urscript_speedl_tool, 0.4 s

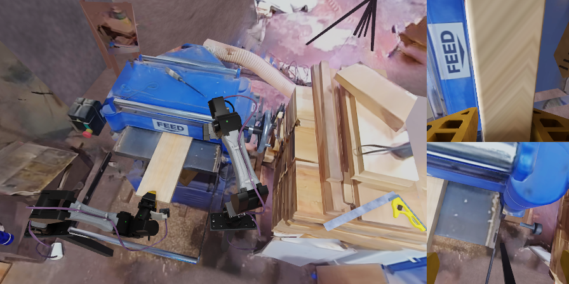R 49 823 563, 1 89 45, 100 -3 3, 93. L -241 1048 381, 26 25 93, -9 97 -24, 33. Camera 1894, 2 84 54, 100 -2 0

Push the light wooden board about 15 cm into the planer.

speedl(in_tool([0.000, 0.000, 0.000, 0.00, 0.00, 0.00]), a=5) # right
rq_move(0) # right
speedl(in_tool([-0.004, -0.017, 0.065, 0.00, 0.01, 0.00]), a=5) # left
rq_move(178) # left
